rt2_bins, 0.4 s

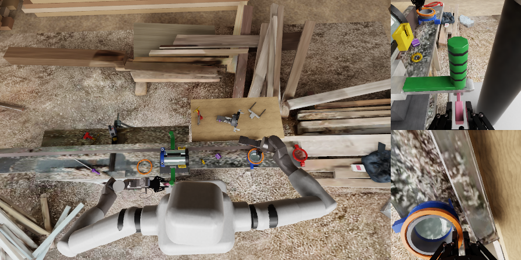R 347 -386 72, 14 -4 -99, 92 -36 15, 8. L 158 166 93, 0 -92 -40, -100 0 0, 21. Camera 55 -8 1349, 32 0 -95, -3 -100 -1

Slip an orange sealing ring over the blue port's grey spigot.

0 128 128 128 128 128 128 172 128 128 128 128 128 128 180
